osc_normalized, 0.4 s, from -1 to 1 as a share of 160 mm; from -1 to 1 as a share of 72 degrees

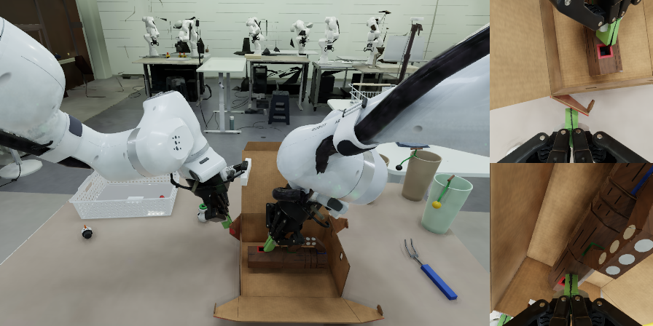R 381 -64 68, -2 38 -93, -87 -47 -17, 0. L 433 42 85, 1 -38 -93, -100 6 -4, 0. Camera -99 -21 540, 88 4 -47, 5 -100 1

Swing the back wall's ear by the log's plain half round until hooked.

[0.000, 0.000, 0.000, 0.000, 0.000, 0.000, 1.00, -0.035, -0.066, 0.002, 0.005, 0.020, 0.049, 1.00]
